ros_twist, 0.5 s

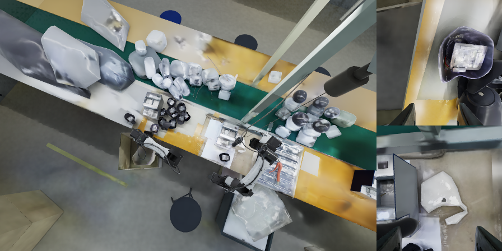R 333 -295 288, 46 13 -88, 2 -99 -13, 60. L 81 436 120, 37 11 -92, 88 29 38, 34. Camera -29 76 1343, 25 10 -96, 42 -91 2

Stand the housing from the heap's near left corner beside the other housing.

right_twist: {linear: {x: 0.000, y: 0.000, z: 0.000}, angular: {x: 0.00, y: 0.00, z: 0.00}}
right_gripper: {position: 0.060}
left_twist: {linear: {x: 0.001, y: 0.000, z: -0.001}, angular: {x: 0.00, y: 0.00, z: 0.00}}
left_gripper: {position: 0.034}
